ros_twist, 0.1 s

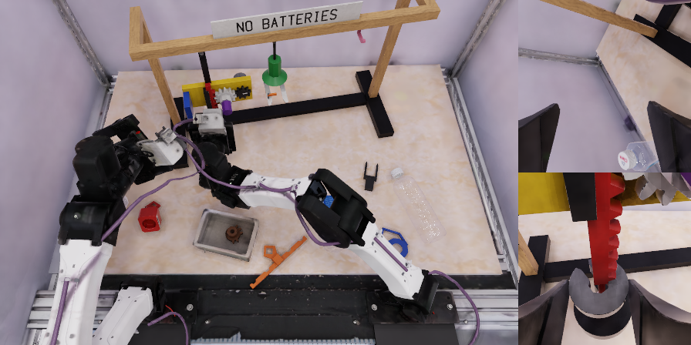R 430 164 161, 100 4 -3, 4 -100 -1, 54. L 293 307 309, 93 -14 -35, -37 -45 -81, 84. Camera -157 16 960, 49 4 -87, 1 -100 -4

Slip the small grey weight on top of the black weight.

right_twist: {linear: {x: 0.001, y: 0.000, z: -0.014}, angular: {x: 0.00, y: 0.00, z: 0.00}}
right_gripper: {position: 0.051}
left_twist: {linear: {x: 0.000, y: 0.000, z: 0.000}, angular: {x: 0.00, y: 0.00, z: 0.00}}
left_gripper: {position: 0.083}
